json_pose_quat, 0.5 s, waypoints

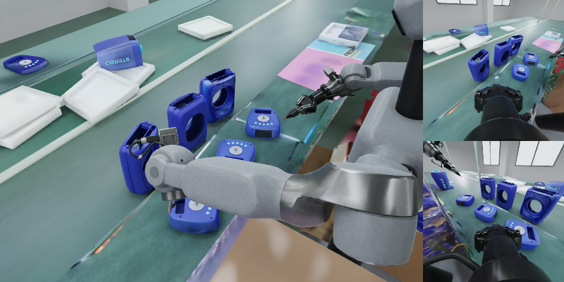R 378 -214 144, 58 61 -55, 73 -68 2, 0. L 491 338 238, 46 -53 -71, -71 -70 6, 0. Camera 43 823 888, 43 -64 -64, -83 -56 1
{"right": {"position": [0.378, -0.214, 0.144], "rotation": [0.184, -0.804, -0.356, -0.440], "gripper": 0.000}, "left": {"position": [0.491, 0.338, 0.238], "rotation": [0.173, 0.856, -0.348, 0.342], "gripper": 0.000}}

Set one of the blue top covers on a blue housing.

{"right": {"position": [0.433, -0.051, 0.116], "rotation": [0.252, -0.735, -0.482, -0.404]}, "left": {"position": [0.462, 0.353, 0.174], "rotation": [0.205, 0.804, -0.505, 0.239]}}
